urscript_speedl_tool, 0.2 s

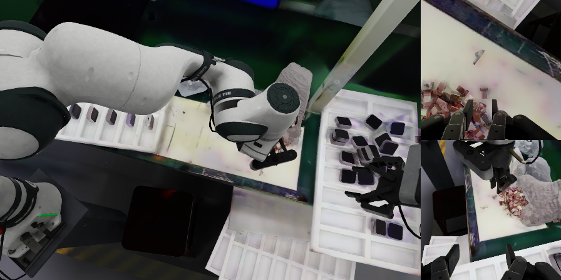R 356 649 121, -58 77 27, 43 0 90, 66. L 143 802 254, 0 100 1, -97 0 -26, 30. Camera 853, 0 94 34, 100 0 0

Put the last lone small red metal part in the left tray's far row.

speedl(in_tool([0.000, 0.000, 0.000, 0.00, 0.00, 0.00]), a=5) # right
rq_move(65) # right
speedl(in_tool([0.028, 0.000, 0.034, 0.00, 0.03, -0.05]), a=5) # left
rq_move(169) # left
